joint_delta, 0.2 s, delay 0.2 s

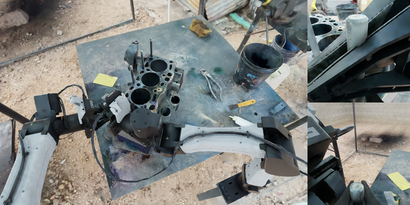R joints 56 103 77 22 23 2, 368 112 305, 84 54 -6, 54 -84 -1, 8. L joints -7 100 83 -41 76 57, 355 100 264, 0 -98 -20, -100 0 1, 9. Camera 47 69 773, 50 -20 -84, -37 -93 0

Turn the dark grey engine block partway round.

R473539552511523493492 L554528575392506585491
